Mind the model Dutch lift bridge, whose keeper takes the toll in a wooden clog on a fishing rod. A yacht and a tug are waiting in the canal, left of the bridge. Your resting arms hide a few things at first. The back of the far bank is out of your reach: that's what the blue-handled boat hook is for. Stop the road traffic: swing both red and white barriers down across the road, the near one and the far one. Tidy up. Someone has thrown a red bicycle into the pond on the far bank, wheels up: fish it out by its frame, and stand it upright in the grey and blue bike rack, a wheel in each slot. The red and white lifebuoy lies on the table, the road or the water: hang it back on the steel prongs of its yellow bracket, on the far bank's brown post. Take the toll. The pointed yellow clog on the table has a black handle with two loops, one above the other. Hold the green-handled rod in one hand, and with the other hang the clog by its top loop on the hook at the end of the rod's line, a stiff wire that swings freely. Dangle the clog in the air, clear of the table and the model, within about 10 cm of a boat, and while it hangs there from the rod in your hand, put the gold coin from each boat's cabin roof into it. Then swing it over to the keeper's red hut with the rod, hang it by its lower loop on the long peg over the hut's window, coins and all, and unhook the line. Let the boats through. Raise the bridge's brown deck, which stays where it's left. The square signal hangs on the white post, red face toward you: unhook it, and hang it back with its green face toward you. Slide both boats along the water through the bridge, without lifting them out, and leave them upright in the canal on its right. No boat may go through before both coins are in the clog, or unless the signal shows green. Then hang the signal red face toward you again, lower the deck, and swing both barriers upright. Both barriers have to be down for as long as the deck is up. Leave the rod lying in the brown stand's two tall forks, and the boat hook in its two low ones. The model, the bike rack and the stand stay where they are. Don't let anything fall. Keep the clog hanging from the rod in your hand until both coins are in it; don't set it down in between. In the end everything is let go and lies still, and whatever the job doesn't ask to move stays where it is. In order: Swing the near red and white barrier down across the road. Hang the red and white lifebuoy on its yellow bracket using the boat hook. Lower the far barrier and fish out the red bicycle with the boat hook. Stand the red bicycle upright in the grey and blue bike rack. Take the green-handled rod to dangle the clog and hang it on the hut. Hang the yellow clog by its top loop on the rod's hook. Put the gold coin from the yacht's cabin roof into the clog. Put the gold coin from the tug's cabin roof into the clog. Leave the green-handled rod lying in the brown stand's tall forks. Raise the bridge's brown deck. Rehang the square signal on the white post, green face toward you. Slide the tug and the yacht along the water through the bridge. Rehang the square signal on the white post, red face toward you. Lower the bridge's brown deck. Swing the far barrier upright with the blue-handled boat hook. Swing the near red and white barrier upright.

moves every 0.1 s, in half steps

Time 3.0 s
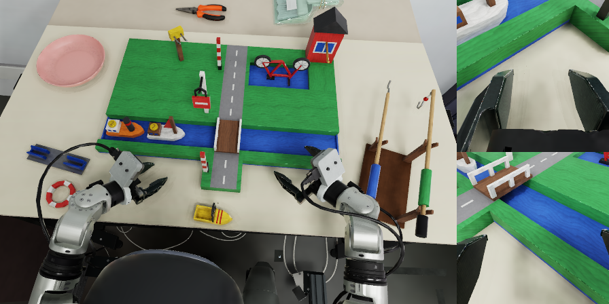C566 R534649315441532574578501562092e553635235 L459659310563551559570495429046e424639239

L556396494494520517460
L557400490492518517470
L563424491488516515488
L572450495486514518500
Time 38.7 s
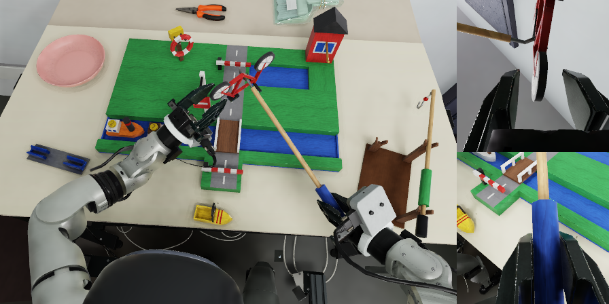C566 R542627287451548573582497557018e564614211 L495608330574458552443500582029e432617276

L500500500500500500464
L500500500500500500479
L500500500500500500495
L500500500500500500495
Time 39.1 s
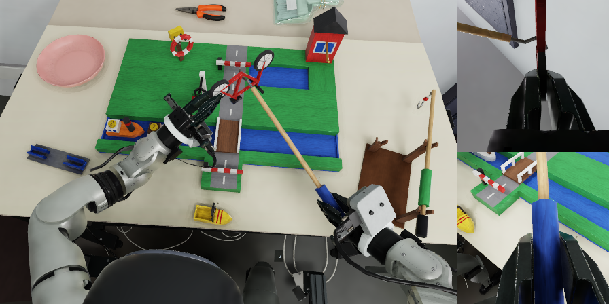C566 R542627287451548573582497557018e564614210 L495608330574458552443500582006e432617276

L500500500500500500495
R502514502
R504528504
R508540499
R510544495
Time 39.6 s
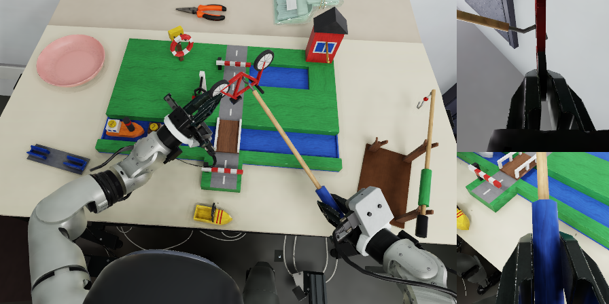C566 R542631287451547573582497557018e563615210 L495609330574459552443500582006e432617276

R518536478
R526528463 Le503484508
R532520457 L490498499495500492495e498488504
R530510463 L479504496490500485495
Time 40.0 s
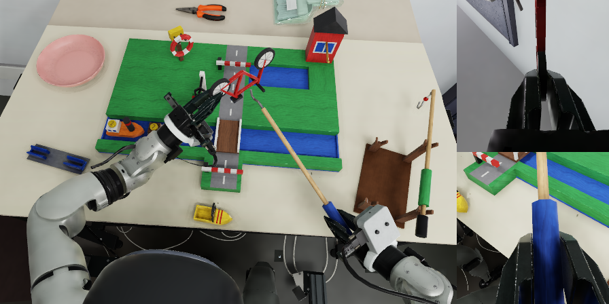C566 R547637281451548573582498557018e560616204 L494608330573457553442502582006e433616276

R529508493498512496490 L465508496483500476495
R531508523493526495490 L461504492481502470495
R539516548485546495490 L447496491475504456495
R541520562482556498490 L434494489470506445495
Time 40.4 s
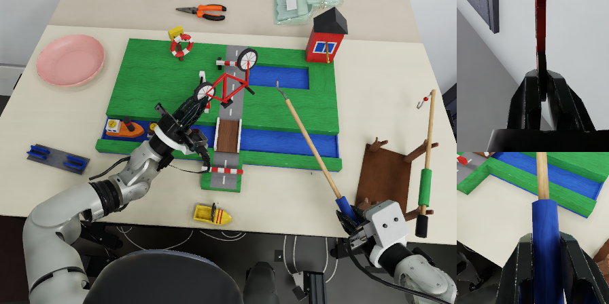C566 R555638286467552579591496541018e561617207 L487610329564452559445526580006e429619273

R551530563476562500490 L428494487468506439495
R558536558472564501490 L426490487467506437495
R574542555472566503490 L426490487467506437495
R578544552470564503490 L426492485465506437495
